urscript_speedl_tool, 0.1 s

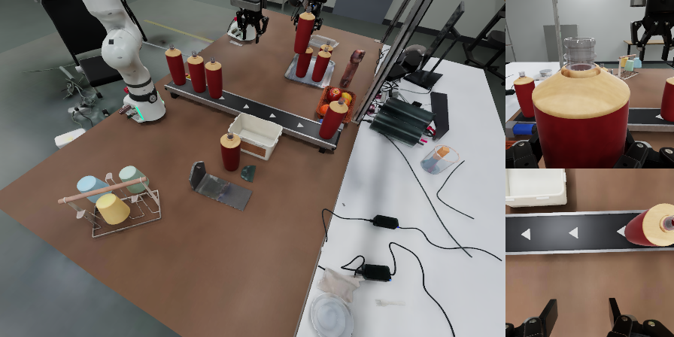R 16 426 1033, -2 100 -4, -91 0 42, 60. L 292 446 1220, -37 25 -89, -92 2 39, 78. Camera 772, 5 81 59, 100 -6 0

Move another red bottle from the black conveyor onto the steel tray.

speedl(in_tool([0.062, 0.086, 0.025, -0.01, 0.00, -0.04]), a=5) # right
rq_move(82) # right
speedl(in_tool([-0.011, -0.037, -0.132, 0.05, 0.01, 0.00]), a=5) # left
rq_move(146) # left
